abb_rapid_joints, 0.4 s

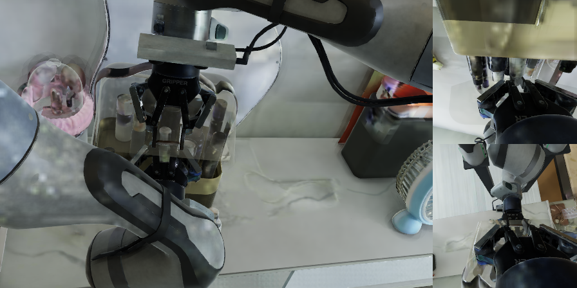R joints 136 -53 -95 -91 -35 81 53, 518 -124 266, -39 4 -92, 14 99 -1, 41. L joints -13 41 -37 -122 154 87 -151, 589 -134 209, 97 -13 18, 14 99 -6, 22. Camera -3 -3 751, 70 -28 -66, -20 -96 19
T_ROB_R: MoveAbsJ [136.5,-52.6,-95.1,-91.2,-35.2,80.5,53.3], vmax, fine, tool0;
T_ROB_R: g_MoveTo 41.0;
T_ROB_L: MoveAbsJ [-13.2,41.3,-37.3,-121.8,153.7,87.0,-151.4], vmax, fine, tool0;
T_ROB_L: g_MoveTo 22.0;

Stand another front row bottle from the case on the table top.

T_ROB_R: MoveAbsJ [136.2,-52.6,-94.8,-91.0,-35.5,81.0,52.9], vmax, fine, tool0;
T_ROB_R: g_MoveTo 0.4;
T_ROB_L: MoveAbsJ [-12.7,37.9,-37.8,-124.0,151.2,87.9,-151.5], vmax, fine, tool0;
T_ROB_L: g_MoveTo 0.0;
